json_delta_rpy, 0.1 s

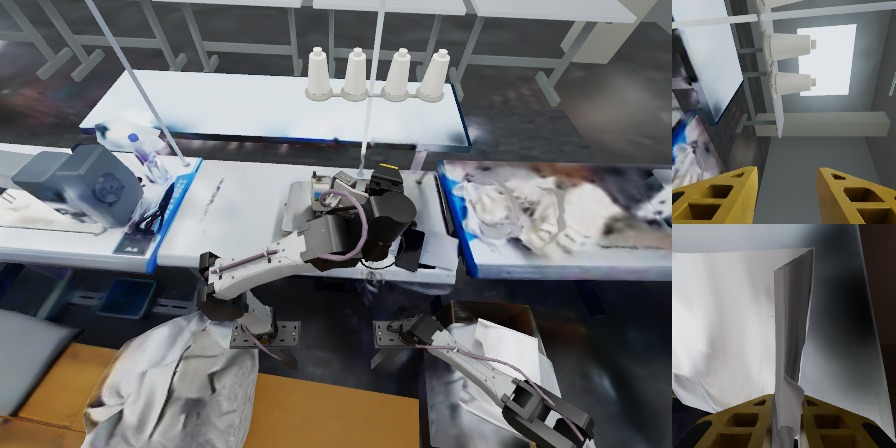R -284 -565 -82, 44 -11 -89, -84 32 -45, 9. L 209 -89 490, 97 -22 -10, 8 -10 99, 29. Camera -190 21 929, 54 -2 -84, -1 -100 2

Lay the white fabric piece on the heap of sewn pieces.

{"right": {"position": {"x": 0.2, "y": 0.0, "z": 0.7}, "grip": 0.00}, "left": {"grip": 0.32}}
